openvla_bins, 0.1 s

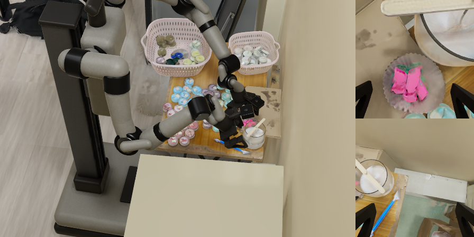R 222 57 1998, 67 42 61, 8 78 -63, 89. L 268 3 2226, 35 83 44, -74 53 -41, 89. Base. Camera 1782, 0 -62 -78

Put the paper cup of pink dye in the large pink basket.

128 128 128 128 128 128 255 129 129 129 128 128 128 255 128 128 128
